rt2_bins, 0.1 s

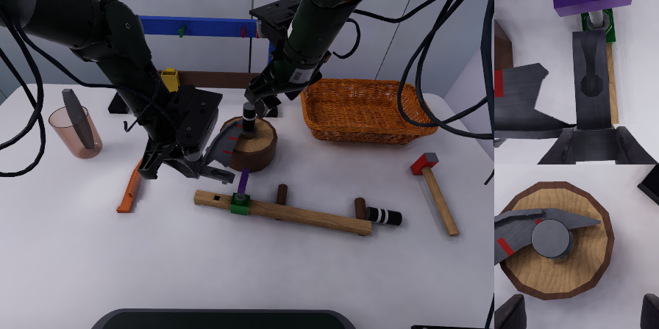R 375 -78 159, 31 17 -93, 64 -76 7, 66. L 277 62 94, -6 -33 -94, -97 24 -2, 24. Camera -19 -18 439, 65 -3 -76, 0 -100 3

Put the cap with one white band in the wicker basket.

0 129 131 129 130 129 129 81 128 128 128 128 128 128 255
